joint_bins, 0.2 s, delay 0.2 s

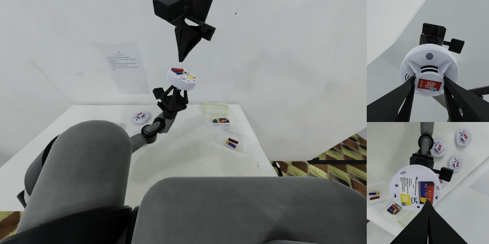R joints -107 38 -66 -97 32 -1 -81, 423 64 391, 0 33 -94, 61 75 26, 0. L joints -8 54 -35 -124 113 5 -83, 410 74 309, 2 -35 94, -68 68 26, 43. Torso joints 689. Base. Camera 64 58 494, 70 1 -72, 0 -100 -1

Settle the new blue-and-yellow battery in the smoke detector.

128 130 124 120 128 130 133 0 128 128 128 128 128 128 128 0 128 128 128 128
